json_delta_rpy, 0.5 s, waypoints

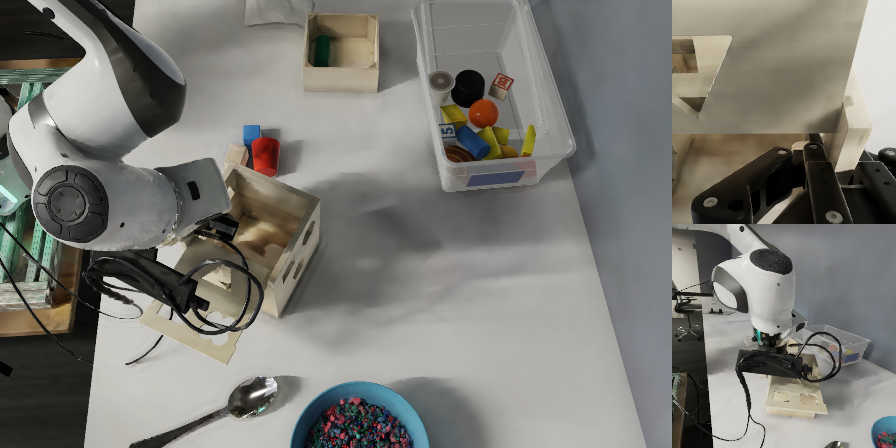R 387 -212 104, 21 43 -88, -87 49 4, 11. Camera 530 -640 884, 3 46 -89, 100 -7 0

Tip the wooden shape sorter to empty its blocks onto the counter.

{"arm": {"position": {"x": 8.1, "y": -14.8, "z": -5.5}, "rotation": {"roll": -1.4, "pitch": -1.8, "yaw": -0.9}, "grip": 0.00}}
